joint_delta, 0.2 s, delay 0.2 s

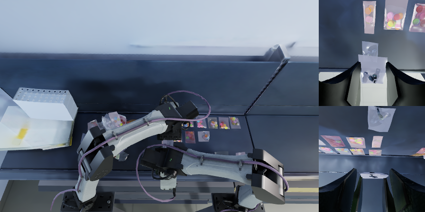R joints 73 98 69 -55 24 -109, 193 -19 108, 42 -2 -91, -1 100 -3, 57. L joints -56 114 101 -66 -16 -55, 243 -16 124, 34 1 -94, 1 -100 -1, 44. Camera -83 35 898, 53 -1 -85, 1 -100 2

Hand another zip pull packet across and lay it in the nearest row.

R494507496527501498489 L500500500500500500497
